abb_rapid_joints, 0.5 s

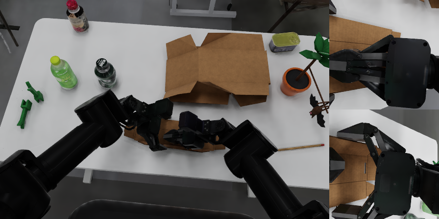R joints -27 -15 47 -57 4 -3 54, 411 29 22, -2 79 -62, 100 3 1, 0. L joints -30 18 -48 -60 -5 9 -59, 423 29 11, -6 -68 -73, -99 -2 10, 107. Camera 140 4 896, 39 6 -92, 15 -99 0
T_ROB_R: MoveAbsJ [-26.7,-15.1,46.6,-56.8,3.5,-2.7,53.7], vmax, fine, tool0;
T_ROB_R: g_MoveTo 0.0;
T_ROB_L: MoveAbsJ [-29.5,18.1,-47.8,-60.3,-4.6,9.4,-59.4], vmax, fine, tool0;
T_ROB_L: g_MoveTo 106.6;

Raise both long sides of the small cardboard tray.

T_ROB_R: MoveAbsJ [-27.8,-16.6,49.9,-56.9,0.9,-2.0,52.3], vmax, fine, tool0;
T_ROB_L: MoveAbsJ [-24.5,23.7,-46.8,-73.4,-5.9,13.0,-55.7], vmax, fine, tool0;
T_ROB_L: g_MoveTo 88.2;
